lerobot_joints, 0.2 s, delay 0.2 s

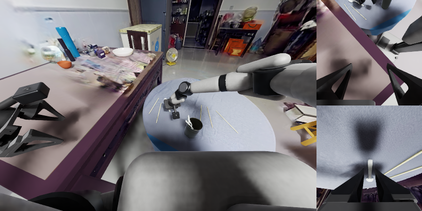R joints -73 20 -92 -76 -59 -24 -36, 538 -26 28, 37 7 -93, -20 98 -1, 27. L joints -96 138 -87 -130 31 11 -78, 210 360 285, 27 -42 -86, -85 -53 0, 89. Torso joints 400. Base. Camera 63 62 531, 70 0 -71, 0 -100 0
{"right_j1.pos": -73.2, "right_j2.pos": 20.2, "right_j3.pos": -91.5, "right_j4.pos": -76.3, "right_j5.pos": -58.9, "right_j6.pos": -24.0, "right_j7.pos": -36.3, "right_grip.pos": 30, "left_j1.pos": -96.4, "left_j2.pos": 137.7, "left_j3.pos": -87.3, "left_j4.pos": -129.5, "left_j5.pos": 30.8, "left_j6.pos": 10.8, "left_j7.pos": -78.2, "left_grip.pos": 99, "t1.pos": 400.0, "forward.pos": 0.0, "left.pos": 0.0, "turn_left.pos": 0.0}

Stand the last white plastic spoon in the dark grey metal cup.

{"right_j1.pos": -72.1, "right_j2.pos": 19.9, "right_j3.pos": -91.5, "right_j4.pos": -75.6, "right_j5.pos": -59.5, "right_j6.pos": -22.7, "right_j7.pos": -36.1, "right_grip.pos": 32, "left_j1.pos": -96.4, "left_j2.pos": 137.7, "left_j3.pos": -87.3, "left_j4.pos": -129.5, "left_j5.pos": 30.8, "left_j6.pos": 10.8, "left_j7.pos": -78.2, "left_grip.pos": 99, "t1.pos": 400.0, "forward.pos": 0.0, "left.pos": 0.0, "turn_left.pos": 0.0}
